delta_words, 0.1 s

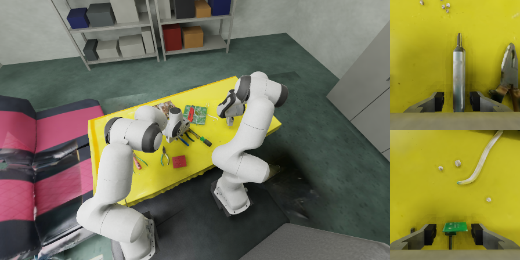R 253 1030 853, -1 100 -1, -3 1 100, 51. L -119 1033 690, 0 100 -1, 69 0 72, 39. Camera 1056, 0 81 59, 100 0 0

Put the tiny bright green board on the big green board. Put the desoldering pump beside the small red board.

R left 1 down 3 away 1 tipright 1 open 1 L down 6 away 4 cw 1 open 1
